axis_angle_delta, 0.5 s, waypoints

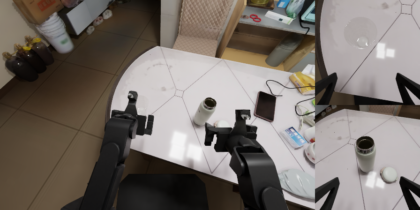R 399 -189 188, 82 1 -58, 1 -100 1, 99. L 445 111 137, 55 -9 -83, -16 -99 0, 99. Base. Camera 219 26 633, 51 1 -86, 0 -100 -1

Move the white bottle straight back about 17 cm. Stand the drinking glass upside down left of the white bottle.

right position: 0.0 0.0 0.0; rotation: 0.36 -0.91 -0.21 0.1
left position: 0.0 0.0 0.0
base: 1.5 0.0 0.3
